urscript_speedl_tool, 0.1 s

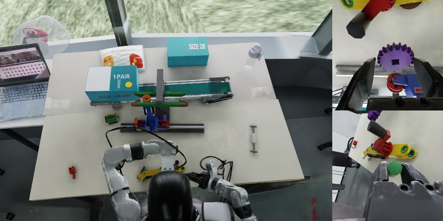R 75 1014 197, -84 38 38, 51 78 36, 17. L -12 981 292, 0 96 26, -100 0 0, 53. Camera 1063, -1 90 45, 100 2 0

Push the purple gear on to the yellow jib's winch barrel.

speedl(in_tool([0.000, 0.000, 0.000, 0.00, 0.00, 0.00]), a=5) # right
rq_move(255) # right
speedl(in_tool([0.048, -0.041, -0.003, -0.02, 0.04, 0.00]), a=5) # left
rq_move(220) # left
